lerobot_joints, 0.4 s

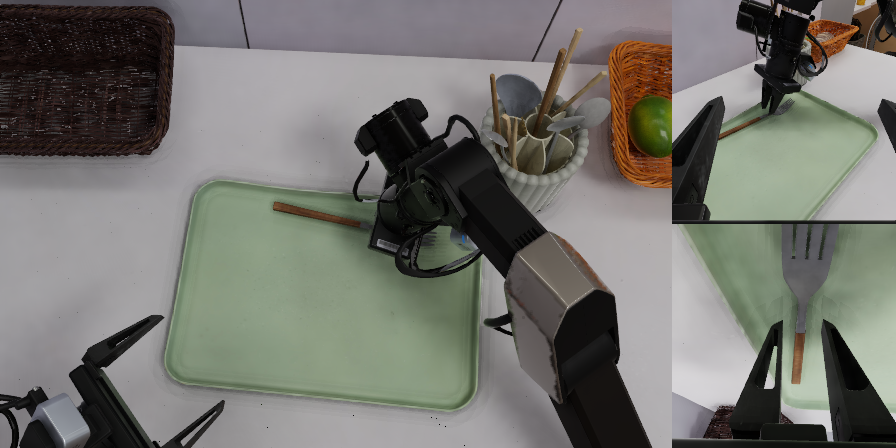R joints 37 144 -139 66 8 139, 386 -12 33, 12 28 -95, -98 21 -6, 23. L joints -34 47 -6 -47 -15 0, 169 171 235, 66 -75 5, -76 -66 2, 96. Camera 71 27 925, 33 2 -94, 5 -100 0
{"right_j1.pos": 36.5, "right_j2.pos": 144.1, "right_j3.pos": -138.9, "right_j4.pos": 66.5, "right_j5.pos": 7.7, "right_j6.pos": 139.2, "right_grip.pos": 24, "left_j1.pos": -34.0, "left_j2.pos": 47.0, "left_j3.pos": -6.3, "left_j4.pos": -47.4, "left_j5.pos": -15.5, "left_j6.pos": 0.2, "left_grip.pos": 99}

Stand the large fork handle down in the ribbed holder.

{"right_j1.pos": 36.8, "right_j2.pos": 146.2, "right_j3.pos": -138.5, "right_j4.pos": 64.6, "right_j5.pos": 7.8, "right_j6.pos": 138.8, "right_grip.pos": 0, "left_j1.pos": -34.0, "left_j2.pos": 47.0, "left_j3.pos": -6.3, "left_j4.pos": -47.4, "left_j5.pos": -15.5, "left_j6.pos": 0.2, "left_grip.pos": 100}
